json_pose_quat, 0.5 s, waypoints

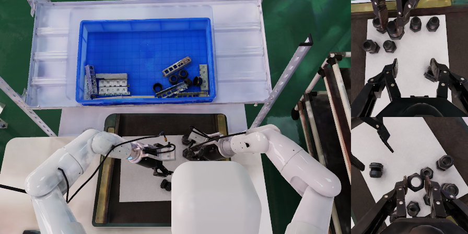R 471 -36 187, 16 49 -86, 89 -45 -9, 30. L 424 41 190, 8 -54 -84, -100 -3 -7, 61. Camera 69 30 1441, 41 0 -91, 0 -100 0
{"right": {"position": [0.471, -0.036, 0.187], "rotation": [0.173, -0.828, -0.494, -0.202], "gripper": 0.030}, "left": {"position": [0.424, 0.041, 0.190], "rotation": [0.173, 0.679, -0.675, 0.229], "gripper": 0.061}}

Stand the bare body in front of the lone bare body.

{"right": {"position": [0.452, -0.028, 0.136], "rotation": [0.167, -0.770, -0.576, -0.219], "gripper": 0.000}, "left": {"position": [0.386, 0.068, 0.168], "rotation": [0.097, 0.556, -0.815, 0.131], "gripper": 0.062}}
